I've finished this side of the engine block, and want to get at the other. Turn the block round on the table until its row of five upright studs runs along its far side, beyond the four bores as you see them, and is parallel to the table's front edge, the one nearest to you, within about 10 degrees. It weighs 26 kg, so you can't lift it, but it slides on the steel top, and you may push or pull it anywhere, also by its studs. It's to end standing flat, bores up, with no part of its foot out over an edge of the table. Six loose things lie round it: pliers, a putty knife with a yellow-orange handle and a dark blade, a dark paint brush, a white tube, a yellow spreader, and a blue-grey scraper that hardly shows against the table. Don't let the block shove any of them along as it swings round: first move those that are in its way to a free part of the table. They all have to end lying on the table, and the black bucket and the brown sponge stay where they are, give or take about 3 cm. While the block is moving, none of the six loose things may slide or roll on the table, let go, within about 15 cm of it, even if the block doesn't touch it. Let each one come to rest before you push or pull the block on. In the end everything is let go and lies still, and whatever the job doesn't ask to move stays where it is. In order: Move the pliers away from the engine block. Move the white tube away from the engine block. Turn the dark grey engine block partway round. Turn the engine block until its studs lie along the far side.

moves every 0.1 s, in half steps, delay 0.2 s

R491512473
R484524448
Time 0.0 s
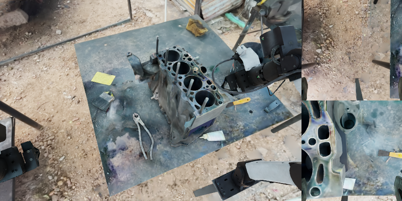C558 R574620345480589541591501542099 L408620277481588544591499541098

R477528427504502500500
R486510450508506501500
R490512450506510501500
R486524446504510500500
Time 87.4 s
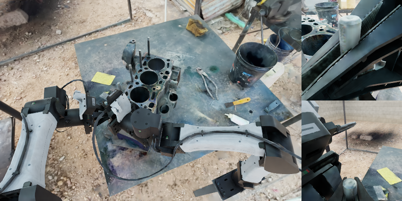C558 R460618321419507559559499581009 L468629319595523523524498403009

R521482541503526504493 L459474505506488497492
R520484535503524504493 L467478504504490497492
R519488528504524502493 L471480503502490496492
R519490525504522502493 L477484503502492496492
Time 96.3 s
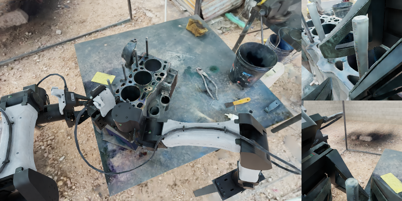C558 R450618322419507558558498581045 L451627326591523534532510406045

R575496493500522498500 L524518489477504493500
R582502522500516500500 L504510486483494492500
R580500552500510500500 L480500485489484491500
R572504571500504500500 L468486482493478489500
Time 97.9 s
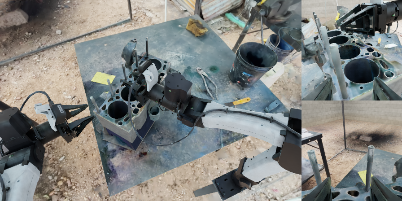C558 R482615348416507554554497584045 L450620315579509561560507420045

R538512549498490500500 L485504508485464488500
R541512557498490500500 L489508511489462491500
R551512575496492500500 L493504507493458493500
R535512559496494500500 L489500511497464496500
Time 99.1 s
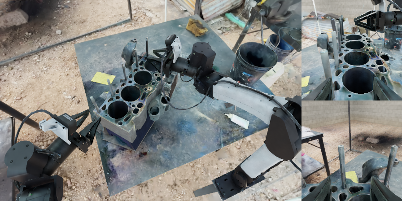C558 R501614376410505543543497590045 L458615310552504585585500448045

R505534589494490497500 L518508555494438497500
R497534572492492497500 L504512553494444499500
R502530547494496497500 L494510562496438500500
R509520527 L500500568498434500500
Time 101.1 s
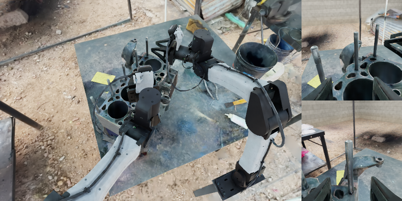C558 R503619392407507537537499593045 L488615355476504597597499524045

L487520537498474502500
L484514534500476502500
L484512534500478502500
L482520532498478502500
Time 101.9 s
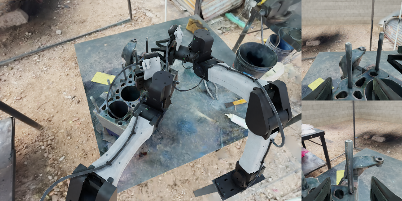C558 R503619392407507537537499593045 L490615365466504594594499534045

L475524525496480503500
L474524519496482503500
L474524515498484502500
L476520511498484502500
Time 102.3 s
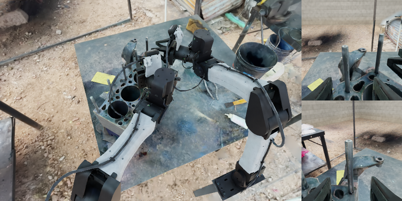C558 R503619392407507537537499593045 L491616368463505593593499537045

L477520509498486502500
L477520509498486502500
L479522509498486504500
L481520508498488502500
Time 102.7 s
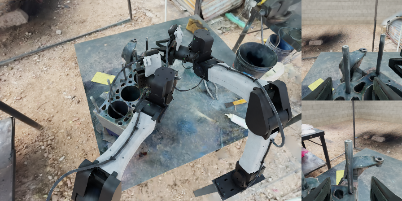C558 R503619392408507537537499593045 L490616368462504592593499538045

L487512504498492502500
L494500501
L498494500
hold
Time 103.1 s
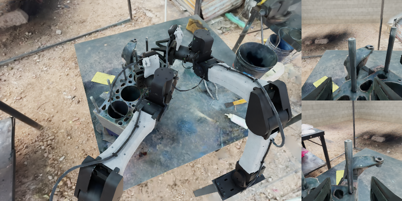C558 R503619392408507537537499593045 L487618369457505590590500543045

hold
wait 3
R483500506 L494504519
R464502514 L485506537500504500500
R453504518 L480508548500506500500
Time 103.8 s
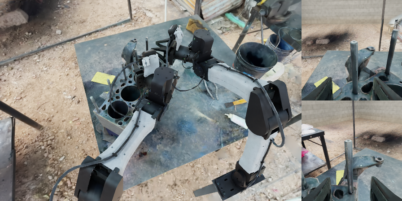C558 R503618392408507538538499593045 L487618369457505590590500543045

R450506512 L482510546498508502500
R451504504 L493508539498510502500
R464500498 L507502525500510500500
R470498496502496502500 L509502521500510500500
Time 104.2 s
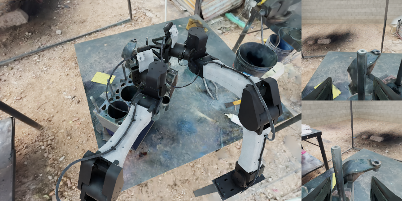C558 R497620397408507539539499592045 L482619376455505589590500545045

R472500497 L507502521500510500500
R468500496 L503504523500510502500
R466500494 L499506522500508502500
R466500494 L501506522498508502500
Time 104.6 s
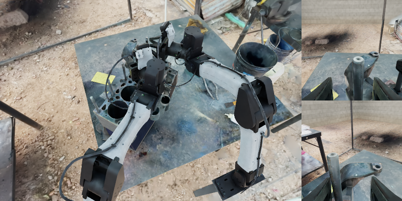C558 R495620398408507539539498592045 L481619379457505590590499543045

R468500494 L504504521498508502500
R473502493 L506502517500508502500
R477502489 L507502511500508502500
R481502488 L507502507500508502500
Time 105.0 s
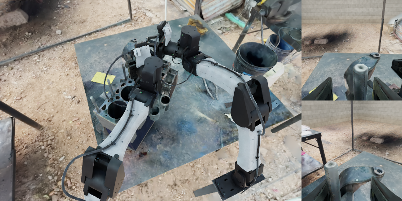C558 R493619399408506539539498592045 L480620382458505591591499542045

R483502488 L509502505500506502500
R483502488 L509502505500506502500
R485502490 L507502505
R491500495 L507500505
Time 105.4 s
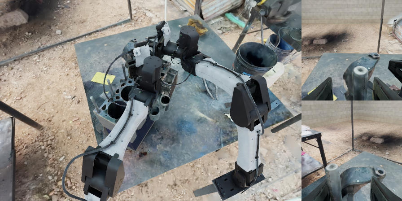C558 R491620399408506538538498592045 L480620382459505591591500541045

R498500498498498500460 L506502503500504502460
R500500500500500500460 L504502502500502500460
R502500500500500500479 L500500500500500500480
R507500507498504500493 L496502500497498506493
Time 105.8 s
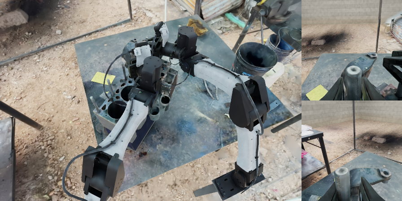C558 R489620397407507536535498593008 L482620383462505592592497538008

R505500507496504501493 L496500500497498506493
R505500507496504501493 L496500500497498506493
R505500507 L496502500497498506493
R503500504 L496500500497498506493
R501500504 L498500500497498506493
R501500504 L498502500497498506493
R503500504
R501500504
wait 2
R501500504
R501500504
R501500504
R501500504
R501500504
R512490501498500502493 L515484492500502504493
R520482498500498502493 L532468482504506502493
R529472495 L543458477506508501493
R539464495501498504493 L548448474508508501493
R547454494503498504493 L552444470508510499493
R557446493503496504493 L556438467508510499493
R561444491505496507493 L563432463510512499493
R566440490505498507493 L570426458512514497493
R568440490505498507493 L574424457512514497493
R570438488505498507493 L576424457512514497493
R572438489505498507493 L574420455512514497493
R576436487505498507493 L572418454512514497493
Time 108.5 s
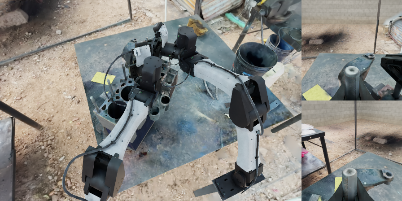C558 R489620397407506536536497593008 L482620383462505592592497539008

R576436485505498505493 L572418452512514497493
R579434483505498505493 L572416452512514497493
R581434482505498505493 L570416452512514497493
R583432482505498505493 L571414450514514498493
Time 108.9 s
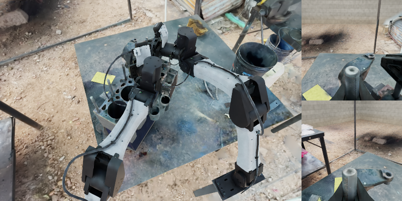C558 R489620397407506536536497593008 L482620383462505592592497539008

R585432480505498505493 L573414450514514498493
R587430478507496507493 L573416450512514497493
R587430478507496507493 L575416451512516497493
R589430477505496505493 L575414451514516498493
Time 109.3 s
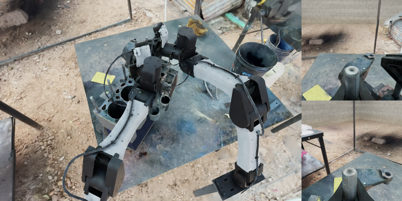C558 R489620397407506537537497593008 L482620383462505592592497539008

R590430475505496505493 L577414449512516497493
R590430475505496505493 L579416449512516497493
R592430473505496505493 L579416449512518497493
R592432473505496505493 L579414449512518497493
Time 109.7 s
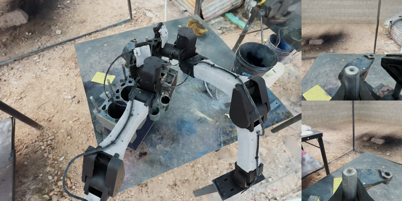C558 R490620397408506538538497592008 L482620383462505592592497539008

R590432471505496505493 L579416449512518497493
R592432471505496505493 L581416447512518497493
R592432469505496505493 L583416448512518497493
R594432469505496505493 L583416448512520497493
R595432467505496505493 L583414448512520497493
R597432467505496505493 L585416446512520497493
R597432466505496505493 L585416446512520497493
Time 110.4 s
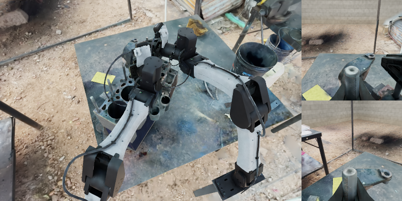C558 R490620397408506539539497592008 L482620383462505592592497538008

R593432465505494507493 L583416446512520497493
R591432465507494507493 L583416448512520497493
R589434465505492507493 L581416447512520497493
R587434464505492505493 L581416447512520497493
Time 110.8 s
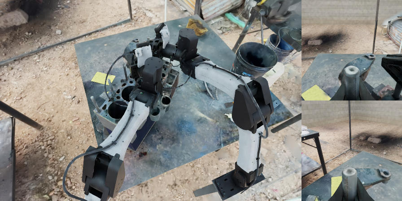C558 R491620397409506542542497591008 L483620382463504593593497537008

R587434464505490505493 L581416447512520497493
R587434464505490505493 L579416447512520497493
R587434462505490505493 L581416447512520497493
R572446469503492504493 L570432456508518499493
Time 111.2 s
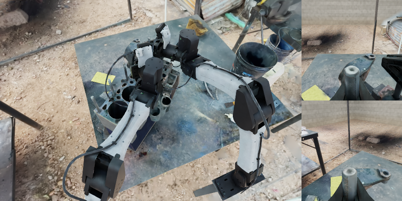C558 R492620396410506543543497590008 L484620382464504593593497537008

R562456473503494504493 L559446465506518499493
R555462477501494504493 L554452468504516500493
R549468480502494502493 L548460474504516500493
R545472481500492502493 L541464477502514500493
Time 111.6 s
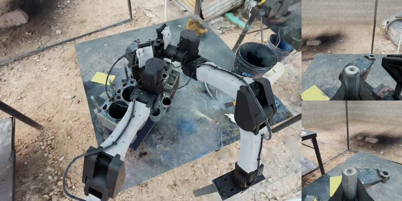C558 R493620396411506544544497590008 L484620382464504593593497536008

R542476483500494502493 L537470478502514502493
R538478483500494502493 L535472480502512502493
R536480484498494500493 L530476484500512502493
R532484486 L526480485500512502493
R530486488 L524482487500510502493
R528488487 L520486488498510504493
R528488487 L520486488498510504493
R528488489 L520486488498510502493
R528488487 L520486488498510502493
R528488487 L520486488498510502493
R528488487 L520486488498510502493
R528488487 L520486488498510504493
R528488487 L520486488498510502493
R528488487 L519486490500508502493
R528488487 L517484490500506502493
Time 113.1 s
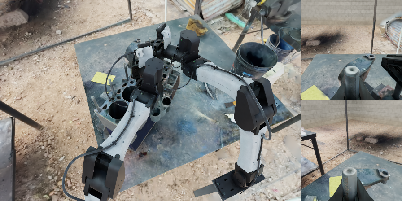C558 R493620396411506544544497590008 L484620382465504594594497535008

R528488487 L517484490500506502493
R528488487 L517486490
R528488487 L517484490
R528488487 L515486490
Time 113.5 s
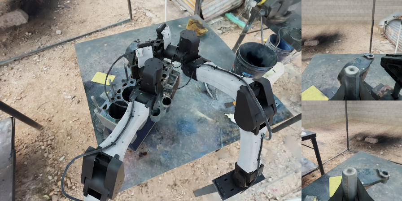C558 R493620396411506544544497590008 L484620382466504594594498534008

R531476492500492502493 L535466480504504500493
R535462494502488502493 L552448470506504499493
R547452494504488502493 L556442467508506499493
R558440491505488505493 L563436463510506497493
R561436491507488507493 L570430458510508497493
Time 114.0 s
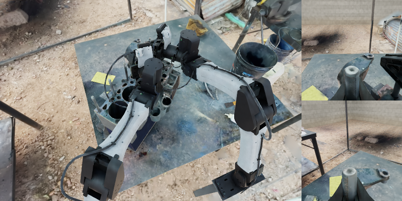C558 R493620396410507544544497590008 L484620382466505594594498534008

R566434490507488507493 L574424455512510497493
R568432488507488507493 L578422453513510496493
R570430486507488507493 L580420451513510496493
R574430487507488507493 L579418451513510496493
R576428485507490507493 L577416451515510496493
R579428483507490507493 L577414451515510496493
R581428482507490507493 L577414449515510496493
R583426482509490507493 L575414449515510496493
R585426480509490507493 L575414449515510496493
R587426478509490507493 L577414449513510496493
R587426478509492507493 L577414449513510496493
R589426477509492507493 L579410447515510496493
R591424477509492507493 L581412447515512496493
R593426477507492507493 L581410447515512496493
R592424475509492507493 L581412447515512496493
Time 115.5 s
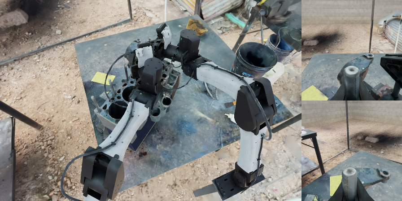C558 R493620396410507544544497590008 L485620382467505594594498533008

R592424475509494507493 L581412447515512496493
R592426475507494507493 L581412447515512496493
R592426475507494507493 L579414449515512496493
R589426477509494507493 L579412449515512496493
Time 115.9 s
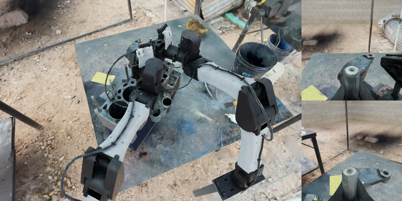C558 R494620396411506544544497590008 L486620382467505594594498533008

R588426474509494507493 L579412449515512496493
R588426474507494507493 L579412449515512496493
R588426474507494507493 L577412449515512496493
R588426474507494507493 L579412449515512496493
